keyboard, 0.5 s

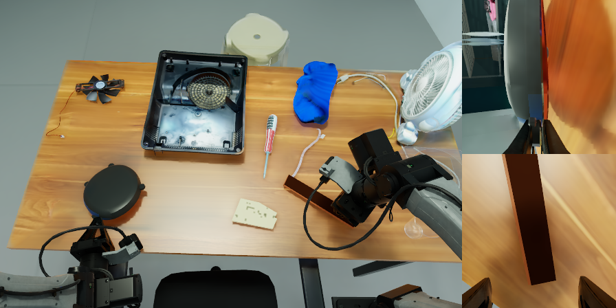R 293 711 236, -4 99 15, 66 -9 74, 64. L -286 771 194, -17 26 95, 12 96 -24, 9. Camera 818, 3 89 45, 100 -4 0

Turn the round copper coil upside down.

L> f1 x9
